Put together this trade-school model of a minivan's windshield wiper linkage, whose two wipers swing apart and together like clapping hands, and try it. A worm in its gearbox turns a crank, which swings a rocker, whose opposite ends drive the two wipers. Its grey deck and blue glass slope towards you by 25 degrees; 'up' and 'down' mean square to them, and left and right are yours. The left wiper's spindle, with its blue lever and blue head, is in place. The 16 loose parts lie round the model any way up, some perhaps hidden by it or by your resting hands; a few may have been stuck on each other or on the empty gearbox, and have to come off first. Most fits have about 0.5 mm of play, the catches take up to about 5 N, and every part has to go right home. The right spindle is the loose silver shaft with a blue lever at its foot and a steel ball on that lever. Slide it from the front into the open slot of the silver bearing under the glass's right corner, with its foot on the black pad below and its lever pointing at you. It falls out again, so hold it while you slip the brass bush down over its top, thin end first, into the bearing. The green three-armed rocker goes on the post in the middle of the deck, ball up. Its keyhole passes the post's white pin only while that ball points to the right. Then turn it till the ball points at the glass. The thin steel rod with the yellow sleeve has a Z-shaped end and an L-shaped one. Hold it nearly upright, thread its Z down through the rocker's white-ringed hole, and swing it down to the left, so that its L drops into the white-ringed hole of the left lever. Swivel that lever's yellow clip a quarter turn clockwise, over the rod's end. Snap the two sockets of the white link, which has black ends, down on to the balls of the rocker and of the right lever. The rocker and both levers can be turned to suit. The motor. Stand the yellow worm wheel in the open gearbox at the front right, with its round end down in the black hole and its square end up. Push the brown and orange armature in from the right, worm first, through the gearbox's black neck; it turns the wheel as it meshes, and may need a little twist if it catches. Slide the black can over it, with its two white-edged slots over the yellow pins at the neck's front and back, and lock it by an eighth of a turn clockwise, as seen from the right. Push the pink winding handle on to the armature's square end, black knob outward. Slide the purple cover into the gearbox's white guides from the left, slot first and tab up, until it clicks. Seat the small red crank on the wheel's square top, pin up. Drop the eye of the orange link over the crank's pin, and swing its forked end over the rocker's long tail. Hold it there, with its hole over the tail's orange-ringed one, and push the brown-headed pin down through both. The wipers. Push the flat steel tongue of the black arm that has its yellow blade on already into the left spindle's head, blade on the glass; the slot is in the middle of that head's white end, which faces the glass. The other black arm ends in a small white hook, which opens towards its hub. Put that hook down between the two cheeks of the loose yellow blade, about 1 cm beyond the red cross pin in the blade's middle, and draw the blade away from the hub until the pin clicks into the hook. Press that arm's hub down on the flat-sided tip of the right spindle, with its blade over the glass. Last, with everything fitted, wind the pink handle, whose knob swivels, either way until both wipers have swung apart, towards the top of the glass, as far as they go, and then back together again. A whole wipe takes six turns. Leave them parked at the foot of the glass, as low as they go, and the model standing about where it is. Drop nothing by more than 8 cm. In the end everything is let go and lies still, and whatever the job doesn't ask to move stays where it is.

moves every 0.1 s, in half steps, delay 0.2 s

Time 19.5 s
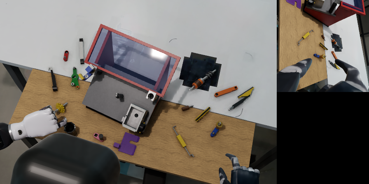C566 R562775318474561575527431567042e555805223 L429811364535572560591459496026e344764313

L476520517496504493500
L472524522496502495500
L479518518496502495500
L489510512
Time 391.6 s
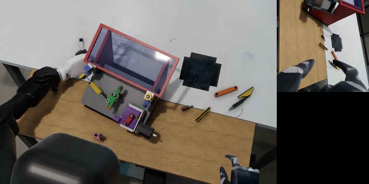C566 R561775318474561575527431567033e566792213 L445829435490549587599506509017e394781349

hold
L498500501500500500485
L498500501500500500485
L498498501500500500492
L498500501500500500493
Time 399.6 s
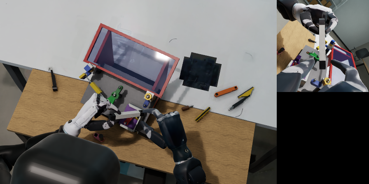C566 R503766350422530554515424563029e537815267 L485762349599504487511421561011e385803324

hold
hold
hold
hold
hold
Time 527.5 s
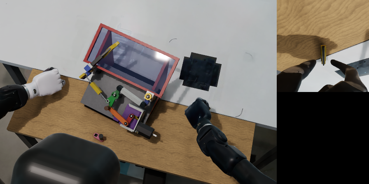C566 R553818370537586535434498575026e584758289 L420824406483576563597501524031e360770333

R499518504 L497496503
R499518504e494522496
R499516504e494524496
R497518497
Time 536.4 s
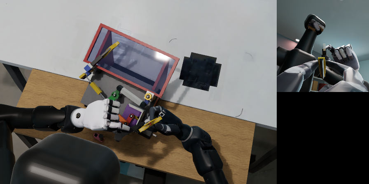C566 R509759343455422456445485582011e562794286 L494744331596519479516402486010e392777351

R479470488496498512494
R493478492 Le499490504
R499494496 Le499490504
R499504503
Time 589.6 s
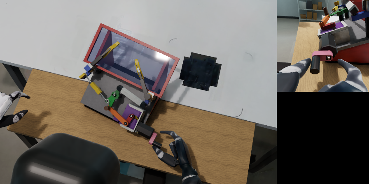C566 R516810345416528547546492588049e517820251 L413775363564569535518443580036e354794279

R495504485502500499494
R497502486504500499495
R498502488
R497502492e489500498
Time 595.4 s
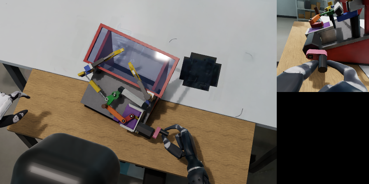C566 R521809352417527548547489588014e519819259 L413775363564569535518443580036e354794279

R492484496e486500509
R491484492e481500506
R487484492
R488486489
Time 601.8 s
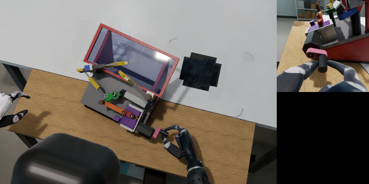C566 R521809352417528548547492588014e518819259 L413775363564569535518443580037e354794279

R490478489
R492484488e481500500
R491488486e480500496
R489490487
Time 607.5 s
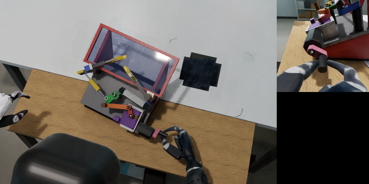C566 R520812352416529547547495588014e518819259 L413775363564569535518443580037e354794279

R490450491514498497491e484500508
R487464487510498499491
R492484488
R491492486
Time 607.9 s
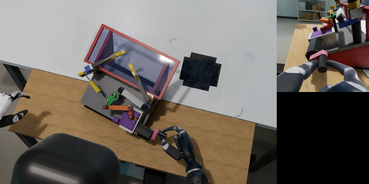C566 R519805349416527547546489588014e516819259 L413775363564569535518443580037e354794279

R490494484
R492496490
R493502492
R493504492
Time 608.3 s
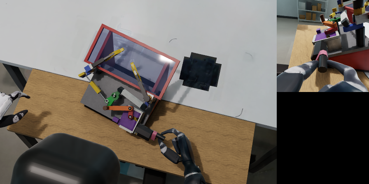C566 R517804347416527548546488588014e514819257 L413775363564569535518443580037e354794279

R494506489
R494510489
R494512489
R495514491
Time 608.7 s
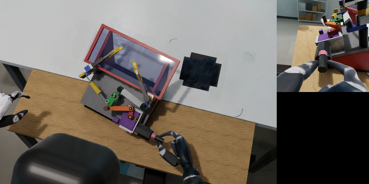C566 R516804345416526548546487588014e513819255 L413775363564569535518443580037e354794279

R497510497
R500508500
R501506504
R501506504
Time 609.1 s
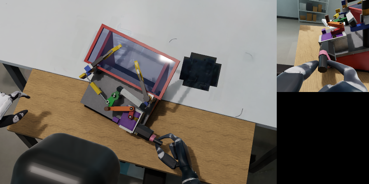C566 R515805343416526548546487588014e512819253 L413775363564569535518443580037e354794279

R501506504
R501506504
R501506502
R501504502
R501504502
R501504502
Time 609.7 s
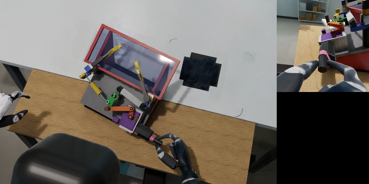C566 R515805343416526548546487588014e511819252 L413775363564569535518443580037e354794279

R501504502
R501504502
R501504502
R501504502
R501504502
R501504502
R493510492497504499491
R487516481497506499491
R487520481
R495518487
R501508496
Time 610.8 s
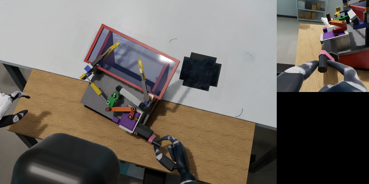C566 R514807341417527549547488587014e509819251 L413775363564569535518443580037e354794279

R501506497
R501506497
R501504497
R501504497e510500486
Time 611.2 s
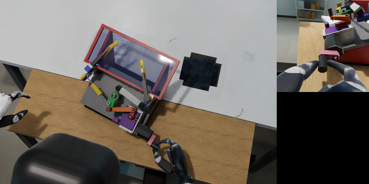C566 R513810340418528549548489587014e507819248 L413775363564569535518443580037e354794279

R501506497e512500485
R501506497
R501508497
R502508499
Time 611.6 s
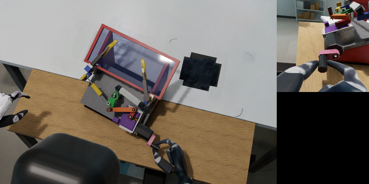C566 R513811341418527550549488586014e508819247 L413775363564569535518443580037e354794279

R502508499
R503510501
R503510501
R503510503e519502494
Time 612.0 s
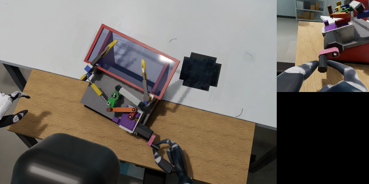C566 R514813341418526550549488586014e509819246 L413775363564569535518443580037e354794279

R503510503e521502493
R506510504
R506510506
R508508510
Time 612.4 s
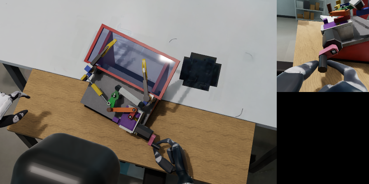C566 R514814342418526550549487586014e511819246 L413775363564569535518443580037e354794279

R508508512
R509506514
R510502516
R508500512
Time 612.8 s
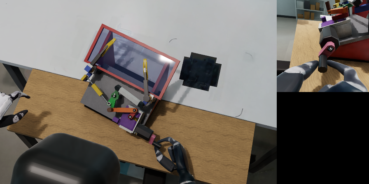C566 R515815344417526550548487587014e512820247 L413775363564569535518443580037e354794279

R508498512
R509496514
R509496514e520500508
R508496510e516500505
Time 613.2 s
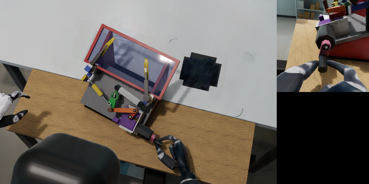C566 R516816346417527549548488587014e514820249 L413775363564569535518443580037e354794279

R506498506
R506498504
R503498503
R503498503
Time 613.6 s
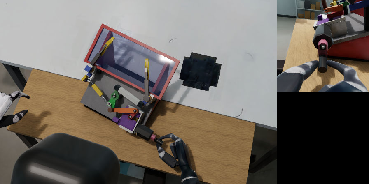C566 R517816347417527549548488587014e515820250 L413775363564569535518443580037e354794279

R503498503
R503498503
R503498501
hold
R504494507
R508490512
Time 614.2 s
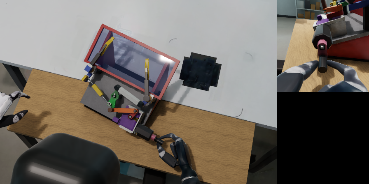C566 R517816347417527549548488587014e516820250 L413775363564569535518443580037e354794279

R510486516
R509484514
R508482512
R506480511
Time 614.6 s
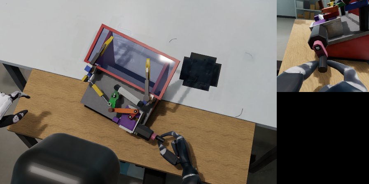C566 R518815349417527549548489587014e517820252 L413775363564569535518443580037e354794279

R505478509
R504478507
R504478505
R506478504
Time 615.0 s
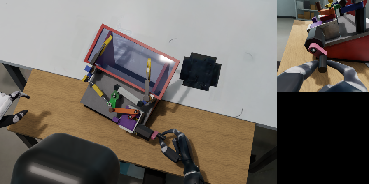C566 R519813350417527549548490587014e518819254 L413775363564569535518443580037e354794279

R503476503e489498517
R503476503e486498515
R497476503
R496478501
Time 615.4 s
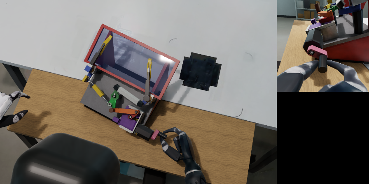C566 R520811351417528549548490587014e518819256 L413775363564569535518443580037e354794279

R497478499
R497478499
R497480497
R497480497e484498510
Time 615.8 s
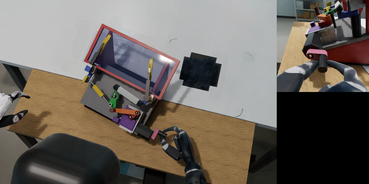C566 R519809351417528549548490587014e517819257 L413775363564569535518443580037e354794279

R496480495e480498511
R492478496
R492478494
R493480492
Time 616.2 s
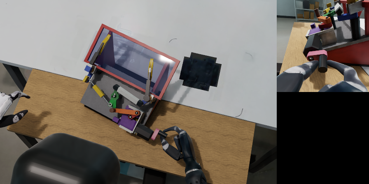C566 R520808350417528549548490587014e516819258 L413775363564569535518443580037e354794279

R492482490
R492484488
R495486491
R496490495
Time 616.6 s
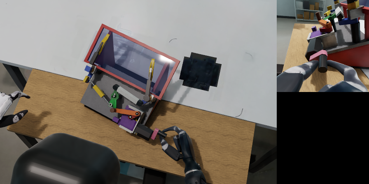C566 R519805350418528549548489587014e515819258 L413775363564569535518443580037e354794279

R497492497
R497492497
R497492497
R497492497
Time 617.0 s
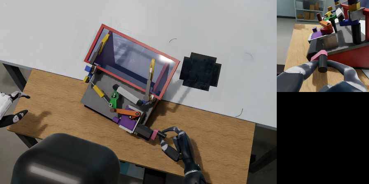C566 R519805349418527549548489587014e515819258 L413775363564569535518443580037e354794279

R497494497
R499496498
hold
hold
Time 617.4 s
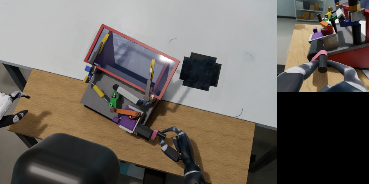C566 R518804349418527550548489587014e514819258 L413775363564569535518443580037e354794279

hold
R496496495
R490494491
R489496487
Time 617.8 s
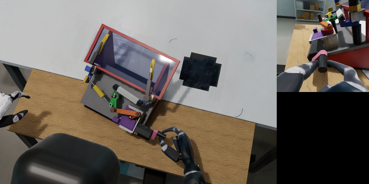C566 R518804348417527549548489587014e514819257 L413775363564569535518443580037e354794279

R488500483
R487504481
R487506481
R487510481
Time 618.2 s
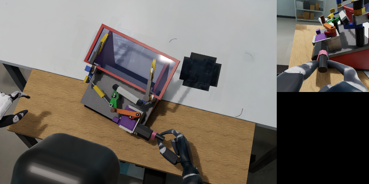C566 R517803346418527550548488587014e513819256 L413775363564569535518443580037e354794279

R487514481
R489516485
R491518486
R492518488
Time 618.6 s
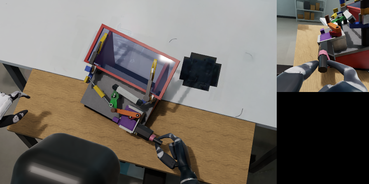C566 R515805342418527550548488587014e510819252 L413775363564569535518443580037e354794279

R492518490
R496518493
R496518493
R496518495
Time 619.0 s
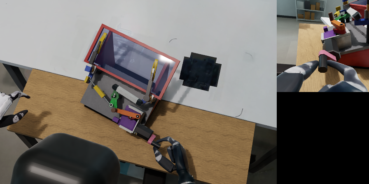C566 R514807341418527550548488587014e508819249 L413775363564569535518443580037e354794279

R497518497
R499518496
R499516498
R499516498
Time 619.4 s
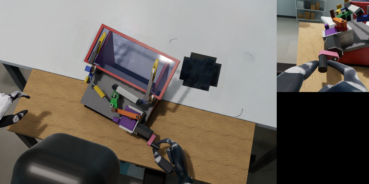C566 R513809340418527550548488587014e507819248 L413775363564569535518443580037e354794279

R500516500e513500487
R500516500e514502487
R500518500
R503518501
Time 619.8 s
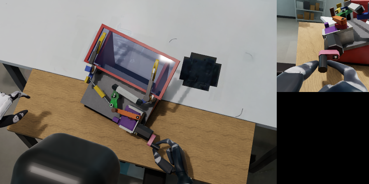C566 R513811341418526550549488586014e508819247 L413775363564569535518443580037e354794279

R501518504
R502516506
R503516508
R505516509e521502499
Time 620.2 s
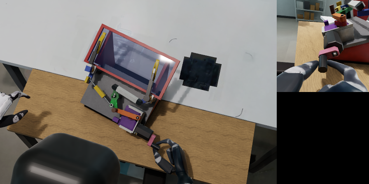C566 R514813341418526550549488586014e509819246 L413775363564569535518443580037e354794279

R506516511e523502499
R508514510
R509512514
R510508516
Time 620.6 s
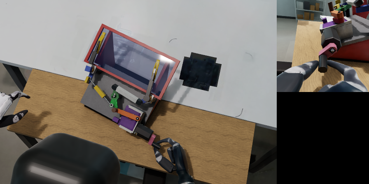C566 R515815343417526550549488586014e512820247 L413775363564569535518443580037e354794279

R511506520
R512502521
R512498521
R509492520
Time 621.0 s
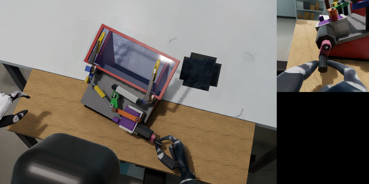C566 R516816346417526550549489587014e513820249 L413775363564569535518443580037e354794279

R508488518
R510486516
R507486514
R506486513
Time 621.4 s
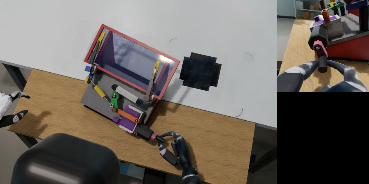C566 R518814349417526550549489587014e516820253 L413775363564569535518443580037e354794279

R506484511
R503484508
R502486506
R501492504
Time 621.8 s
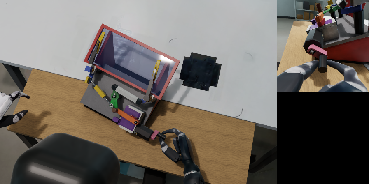C566 R519812350417526550549489587014e517819255 L413775363564569535518443580037e354794279

R501496504
hold
hold
hold
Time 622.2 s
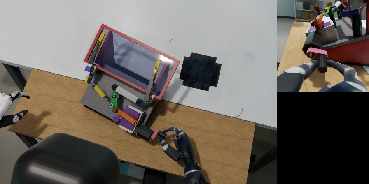C566 R519810351417526550548488587014e518819256 L413775363564569535518443580037e354794279

hold
R500496500
R503492501
R501490502
R500488500
R500488500
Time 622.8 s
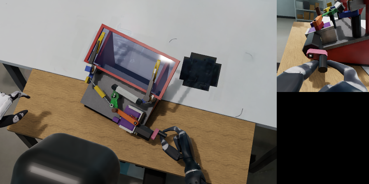C566 R519809351417527549548489587014e518819256 L413775363564569535518443580037e354794279

R499488498e485500511
R499488498e480500511
R495486498
R495488498
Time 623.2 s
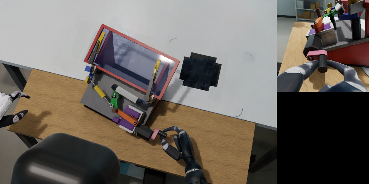C566 R519808351417528549548489587014e518819257 L413775363564569535518443580037e354794279

R496490495
R496488493
R495488491e482500502
R494490487e478500499
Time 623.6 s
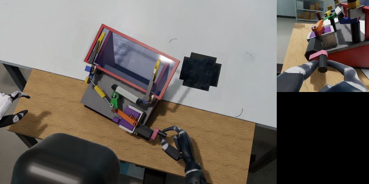C566 R519805350417527549548489587014e516819258 L413775363564569535518443580037e354794279

R489492487
R489496485
R490498482
R489502480
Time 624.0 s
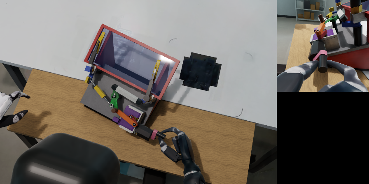C566 R518804348418528549548488587014e514819258 L413775363564569535518443580037e354794279

R488504479
R488510479
R488512479
R490516482
